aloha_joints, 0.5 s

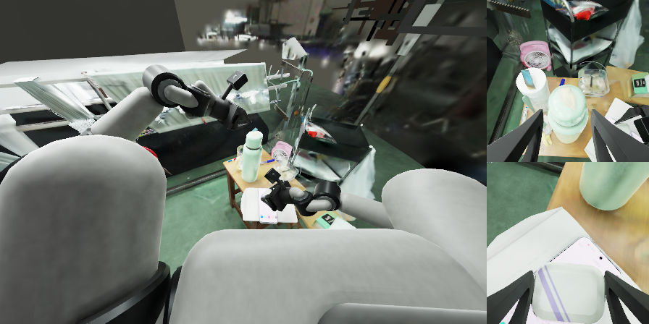R joints -2 70 -42 -149 39 38 13, 365 -57 59, 48 51 -72, 74 -67 1, 63. L joints -29 54 -8 -142 71 62 -9, 487 45 329, 45 -70 -56, -84 -54 0, 44. Torso joints 300. Base. Camera 63 57 556, 70 -2 -71, -1 -100 2
[-0.512, 0.951, -0.141, -2.480, 1.245, 1.076, -0.158, 0.49, -0.038, 1.227, -0.741, -2.602, 0.689, 0.669, 0.228, 0.70, 0.300, 0.000, 0.000, 0.000]

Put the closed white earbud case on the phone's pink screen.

[-0.512, 0.951, -0.141, -2.480, 1.245, 1.076, -0.158, 0.50, -0.091, 1.240, -0.849, -2.556, 0.652, 0.606, 0.215, 0.65, 0.300, 0.000, 0.000, 0.000]
